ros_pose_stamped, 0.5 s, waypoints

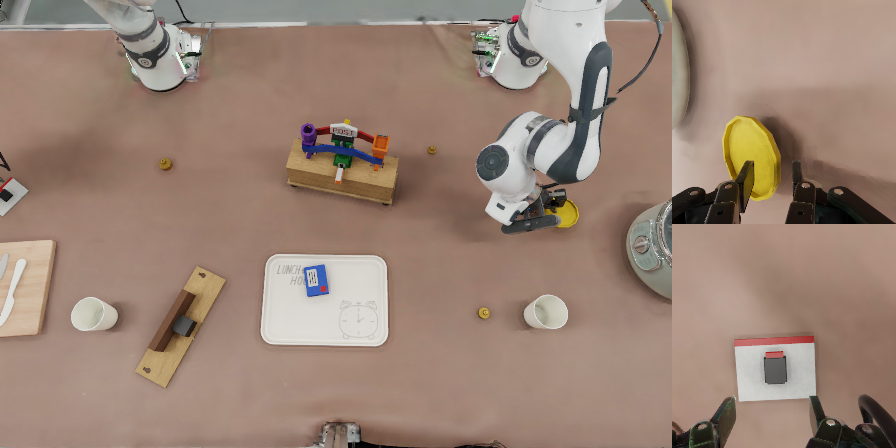R 414 -897 74, -1 0 -100, -81 58 1, 60. L 457 531 39, -1 64 -76, 0 -76 -64, 31. Camera 852 20 1050, -33 -2 -94, -1 100 -2
right_pose: {position: {x: 0.4143, y: -0.8966, z: 0.0744}, orientation: {x: 0.457, y: -0.889, z: -0.001, w: 0.005}}
right_gripper: {position: 0.0597}
left_pose: {position: {x: 0.4569, y: 0.5308, z: 0.0385}, orientation: {x: -0.939, y: -0.003, z: 0.003, w: 0.343}}
left_gripper: {position: 0.0311}

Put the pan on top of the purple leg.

right_pose: {position: {x: 0.4132, y: -0.8943, z: 0.0776}, orientation: {x: 0.457, y: -0.890, z: -0.001, w: 0.003}}
right_gripper: {position: 0.0598}
left_pose: {position: {x: 0.4588, y: 0.5345, z: 0.0326}, orientation: {x: -0.939, y: -0.005, z: 0.004, w: 0.343}}
